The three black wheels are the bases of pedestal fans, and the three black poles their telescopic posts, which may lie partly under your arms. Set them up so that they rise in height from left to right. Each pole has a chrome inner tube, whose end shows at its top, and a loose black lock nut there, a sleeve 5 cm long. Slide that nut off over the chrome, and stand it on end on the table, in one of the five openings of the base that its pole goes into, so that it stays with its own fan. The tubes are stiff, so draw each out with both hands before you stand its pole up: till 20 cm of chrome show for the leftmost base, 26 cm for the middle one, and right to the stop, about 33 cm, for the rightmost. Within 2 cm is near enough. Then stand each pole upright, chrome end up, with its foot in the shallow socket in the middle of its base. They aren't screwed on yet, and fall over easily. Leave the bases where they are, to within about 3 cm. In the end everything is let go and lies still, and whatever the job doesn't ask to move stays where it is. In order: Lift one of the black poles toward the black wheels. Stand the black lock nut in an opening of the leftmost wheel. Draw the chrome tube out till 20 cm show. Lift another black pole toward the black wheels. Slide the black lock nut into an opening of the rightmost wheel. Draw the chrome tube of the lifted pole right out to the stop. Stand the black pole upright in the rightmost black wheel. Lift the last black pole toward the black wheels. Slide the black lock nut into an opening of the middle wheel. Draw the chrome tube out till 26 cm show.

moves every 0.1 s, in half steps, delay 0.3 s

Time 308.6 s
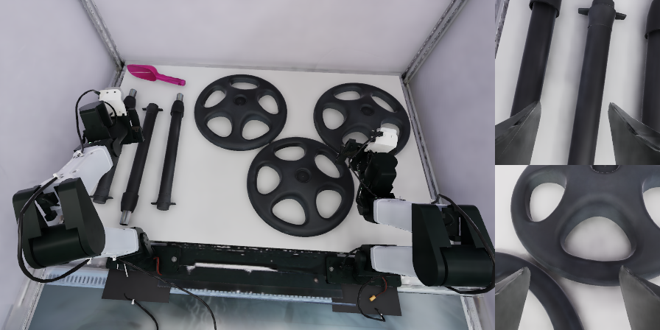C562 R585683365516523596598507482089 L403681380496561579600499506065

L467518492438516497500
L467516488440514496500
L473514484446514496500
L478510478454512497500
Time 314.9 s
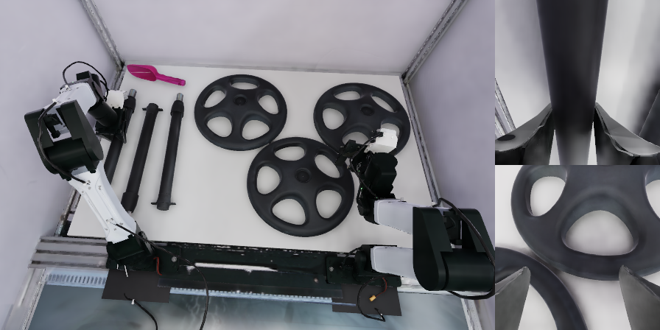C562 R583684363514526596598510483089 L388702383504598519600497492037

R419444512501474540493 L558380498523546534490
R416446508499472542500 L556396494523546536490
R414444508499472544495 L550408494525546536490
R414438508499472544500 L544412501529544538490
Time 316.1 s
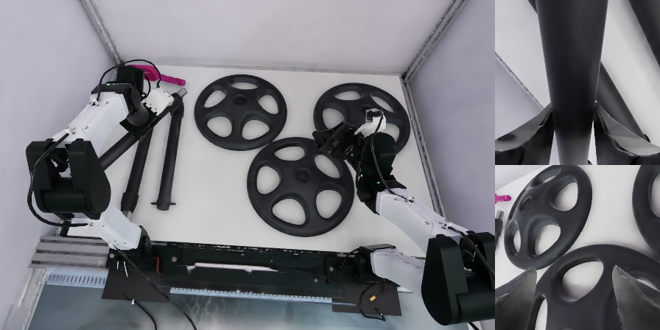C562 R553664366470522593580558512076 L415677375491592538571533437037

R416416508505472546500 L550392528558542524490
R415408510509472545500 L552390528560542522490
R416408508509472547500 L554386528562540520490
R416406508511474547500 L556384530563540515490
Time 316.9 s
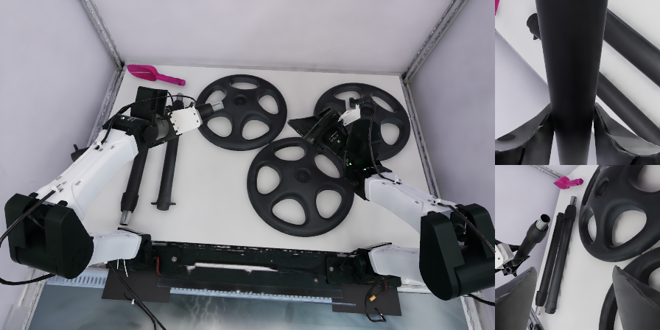C562 R531654368443512582549585521076 L433665371501577564530561426037

R438412501513478537500 L560376530566536497490
R454422499512482531500 L554380532560530494490
R466432496514486525500 L547386533554522492490
R472436498514490521500 L540392531549518490490
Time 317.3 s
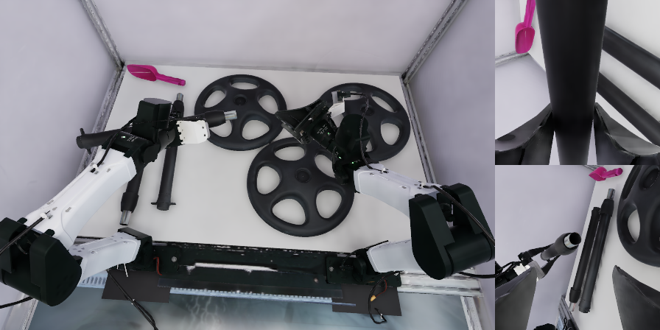C562 R520647369434501575530592525076 L441660370513567573512572432037

R478444498513492515500 L534398528545514489490
R474444498511490515500 L536396523547516489490
R472442500511490517500 L540390523549518486490
R474448500511490515500 L536392523547514487490
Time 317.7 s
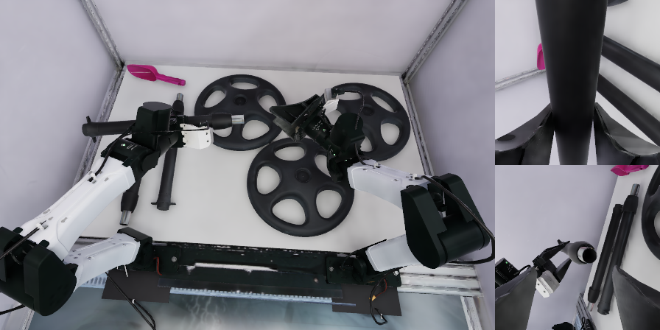C562 R517644369431495573521594526076 L445657370519562576505577436037

R480456497511492513500 L530394524545510487490
R488460497511494509500 L524398526541506487490
R490460497513496507500 L520402525539504487490
R490462497512496505500 L518404523539504485490
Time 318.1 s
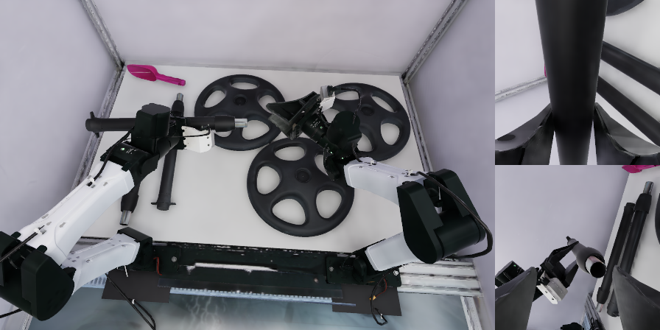C562 R515641369430492571516595526076 L447656370524559577501579439037

R490464497512496505500 L518402523539502485490
R492468499510496505500 L518408523537502485490
R496478498506498504500 L516422523531500488490
R498492498 L512440523523500490490
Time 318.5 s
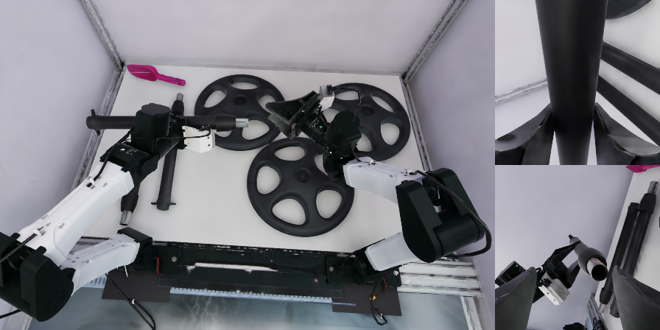C562 R514639369429490570514595528076 L447653370525556579501581442037

L505454520518498493490
L503462518514498495490
L501468514512498495490
L501476510508498497490
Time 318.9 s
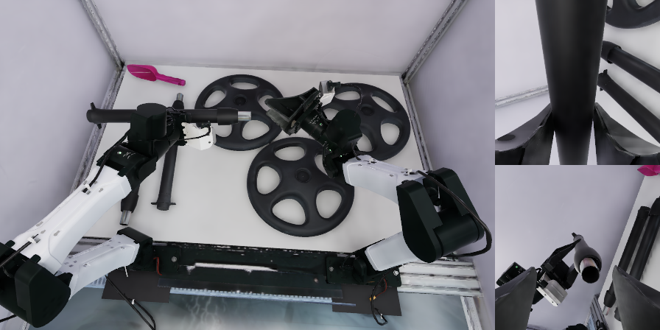C562 R513636369429486569512594532076 L449648371528548583503586449037

L498488506
L496498502
L496506500
L498508500
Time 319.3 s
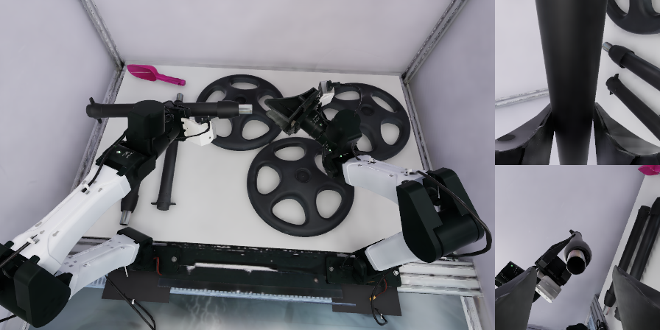C562 R513636369429486569512594532076 L450643373529542586505589454037

L498508500
L498508500
L498506500
L498504498
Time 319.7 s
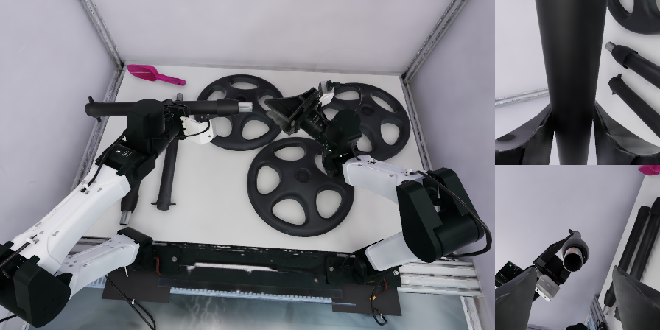C562 R513636369429486569512594532076 L450643373529542586505589455037

L498504498
L498504498
hold
R484504499 L500504498
R468506496 L500504498
R442510496
R424512504
R435512515500508498500
R441508522502510498500
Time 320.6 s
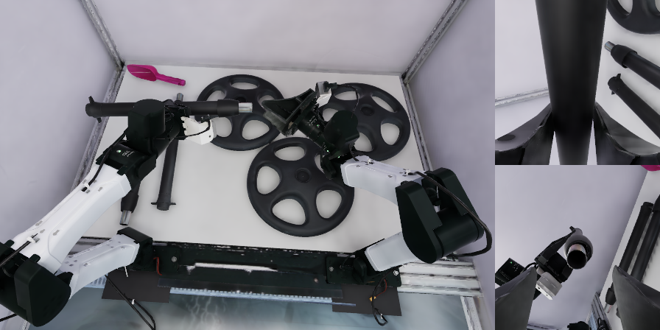C562 R509636366427486567511594532076 L450643373528543586505589454037

R454504525504512498500
R458502527504512498500
R462506523504510498500
R477504520504510498500
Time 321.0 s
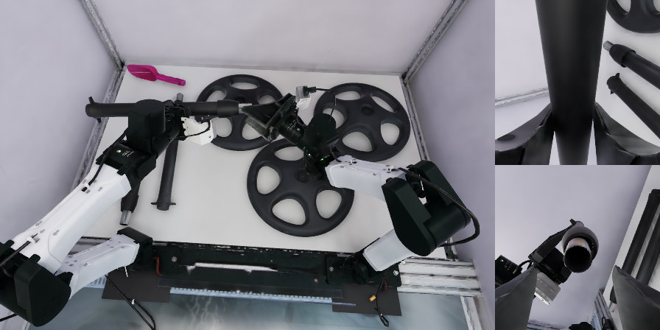C562 R497638366426487566511595530076 L450644373528543586505588454037

R481502519504510498500
R483500519504508498500
R481500517504508498500
R481504517504506498500
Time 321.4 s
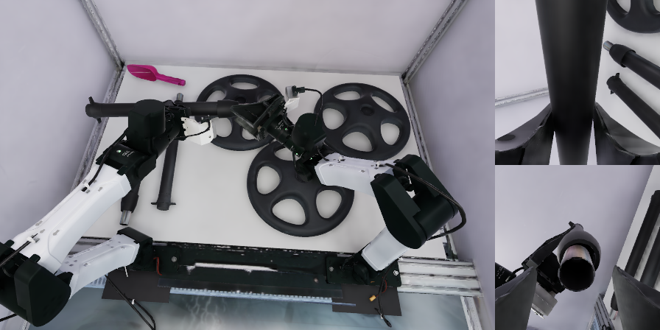C562 R492639366427488567511595530076 L450644373528543586505588454037

R483506515504506498500
R483506515504506498500
R485502515504506498500
R489498515504506498500
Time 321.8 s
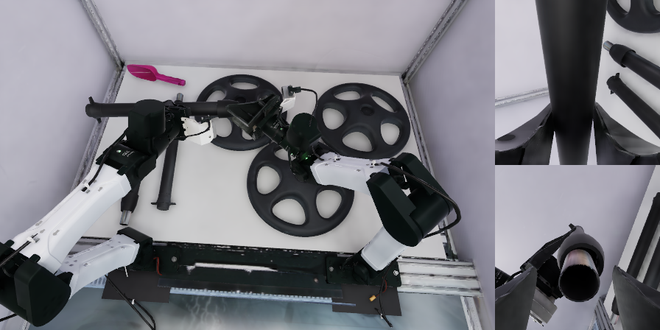C562 R489639367427487567511595530076 L450644373528543586505588454037

R495496514506506498500
R499500514504506498500
R499502512504504498500
R499504512504504498500
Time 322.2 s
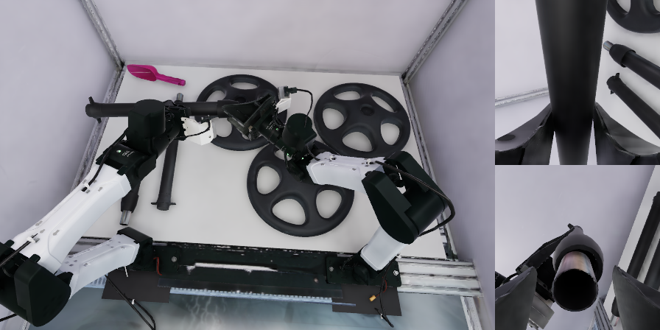C562 R487639367428487568511595530076 L450644373528543586505588454037

R499504512504504498500
R499502512
R501498508
R500492504
R502494502
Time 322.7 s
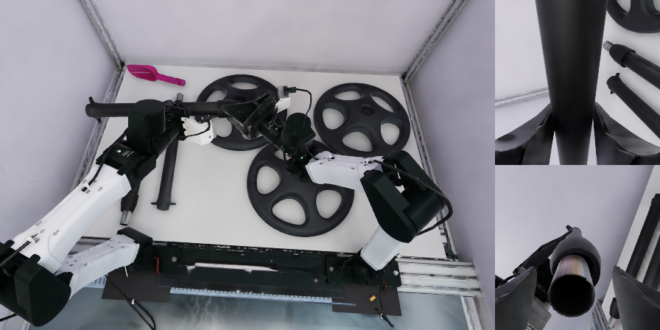C562 R487640368428488568513594530076 L450644373528543586505588454037

R502494500
R502496500
R502496500
hold
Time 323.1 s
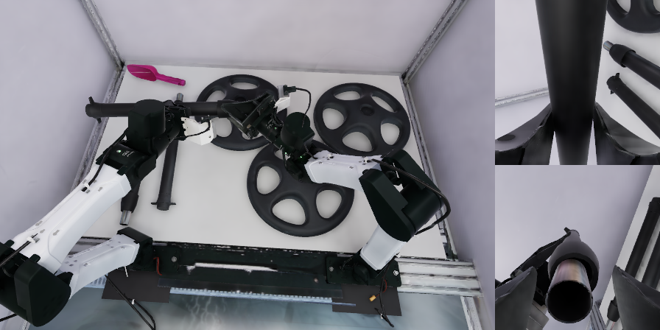C562 R487640369429487569514594532076 L450644373528543586505588454037

R500496500
R500496500
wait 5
R500500500500500500460
R500500500500500500460
R500500500498500500460
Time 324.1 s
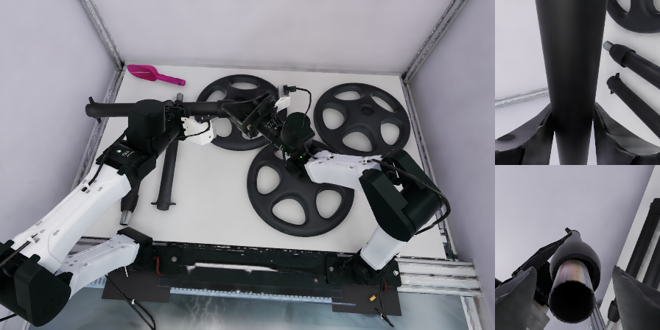C562 R487639369429487569513594532076 L450644373528543586505588454037

R500500500498500500460
R500500500498500500460
R500500500498500500460
R506500500
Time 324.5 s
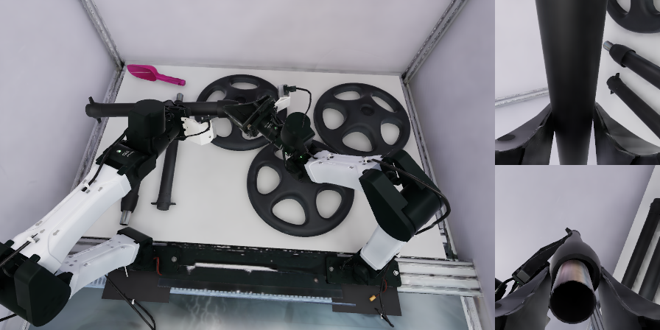C562 R487639369429487569513594532046 L450644373528543586505588454037

R514500499
R530498498
R542496493
R572494491
R593494487
R579494486
R577494484
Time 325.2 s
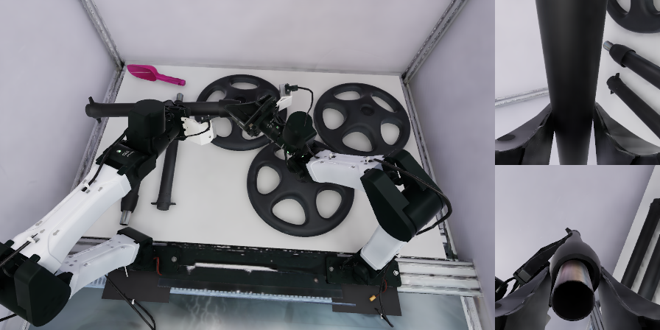C562 R490639369429487569513594532046 L450644373528543586505588454037

R575498479498494498490
R574502477498492498490
R581504482499494492490
R575512483497490486490
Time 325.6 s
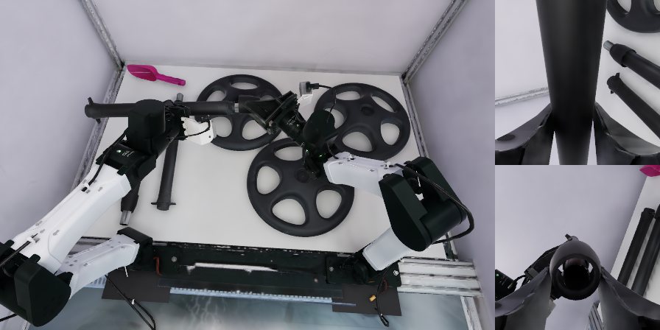C562 R503638370430486571514594532046 L450644373528543586505588454037

R555530488496488474490
R538548493495488462490
R506566500494486450490
R489570509496484444490
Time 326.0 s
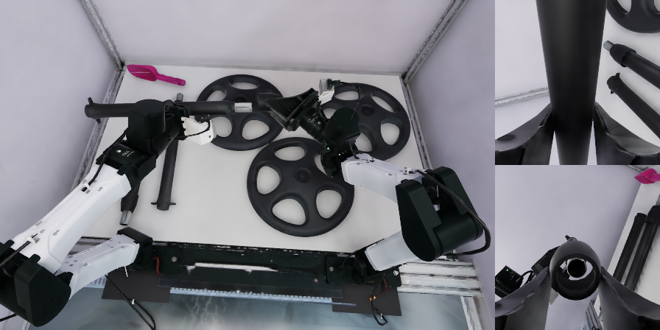C562 R516635371431487571517593534046 L450643373528543586505589454037

R483566517500484440490
R482578523499486438490
R482598523495488434490
R484608521491488432490
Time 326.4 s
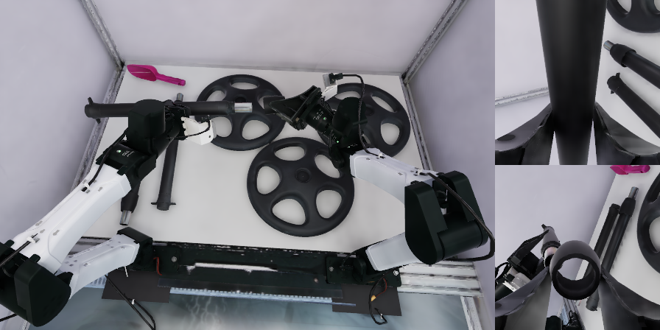C562 R516640373426501567534586536046 L450643373528543586505589454037

R481606517493488432490
R481598517495488432490
R485596517495490432490
R489596517495492432490
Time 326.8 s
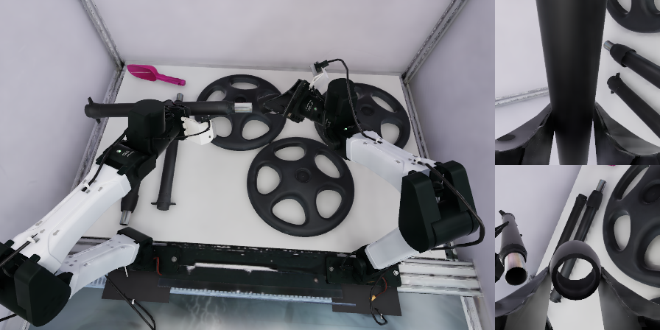C562 R513649379426521564555573539046 L450643373528543586505589454037

R491596517495492432490
R493596517495492432490
R495594516495492432490
R497592516495492432490
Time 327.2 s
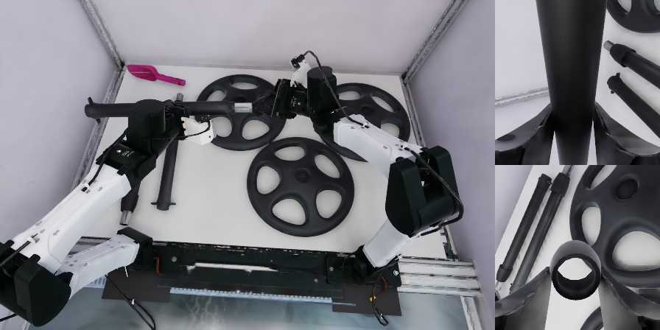C562 R508658385433540562572554543046 L450643373528543586505589454037

R501586512495492434490
R503578510496492440490
R508566501494494448490
R510558499495494456490
